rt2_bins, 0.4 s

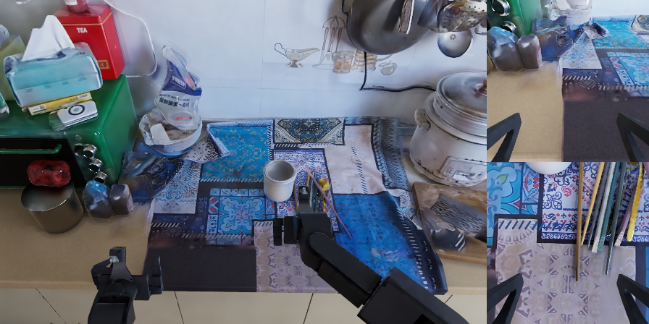R 545 -163 58, 47 3 -88, 3 -100 -2, 99. L 438 231 97, 94 -1 -35, 0 -100 2, 100. Camera -2 -21 872, 70 1 -71, 1 -100 1

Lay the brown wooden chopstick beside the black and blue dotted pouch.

0 128 128 128 128 128 128 2 128 128 128 128 128 128 2
